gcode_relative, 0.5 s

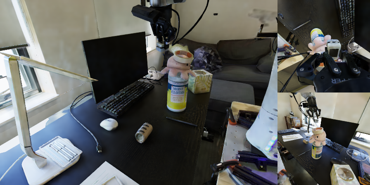R 448 -41 370, 9 -35 -93, 90 -37 22, 35. Camera 161 606 483, 50 -74 -44, -84 -54 -5

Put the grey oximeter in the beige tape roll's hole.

G91 G1 X-39.3 Y-42.4 Z11.8 A-1.0 B-2.0 C0.0 S0.0
